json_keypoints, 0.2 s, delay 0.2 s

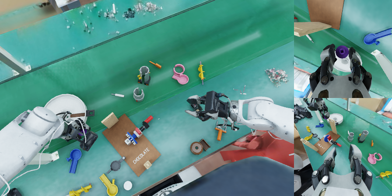R 322 -227 246, 59 74 -33, 78 -62 0, 40. L 442 210 129, -5 -23 -97, -51 84 -18, 40. Camera 216 4 910, 29 -14 -95, -44 -90 0
{"right": {"points": [251.3, -315.2, 286.1, 298.4, -208.0, 246.2, 345.2, -245.3, 246.3]}, "left": {"points": [447.3, 237.9, 245.8, 426.7, 235.6, 123.8, 457.0, 185.1, 134.4]}}

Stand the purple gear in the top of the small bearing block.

{"right": {"points": [251.3, -315.1, 286.2, 298.2, -207.8, 246.2, 345.4, -245.4, 246.2]}, "left": {"points": [420.4, 226.1, 241.3, 407.5, 185.6, 128.6, 421.8, 172.5, 133.4]}}
